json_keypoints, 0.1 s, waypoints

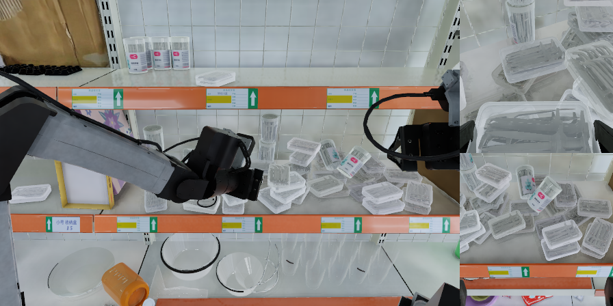R 191 -353 227, 84 -1 -55, -1 -100 0, 98. L 349 -65 84, 80 -44 -42, -49 -87 -2, 84. Camera -215 -20 438, 89 -2 -46, -2 -100 0
{"right": {"points": [90.5, -352.1, 292.3, 191.4, -294.2, 226.3, 190.4, -412.4, 226.8]}, "left": {"points": [253.9, -12.1, 134.5, 324.1, -109.8, 83.4, 374.8, -19.5, 85.3]}}

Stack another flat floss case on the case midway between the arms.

{"right": {"points": [90.5, -352.1, 292.5, 191.5, -294.3, 226.6, 190.4, -412.5, 227.1]}, "left": {"points": [250.5, -7.6, 152.8, 323.7, -101.8, 104.8, 369.3, -21.3, 105.5]}}
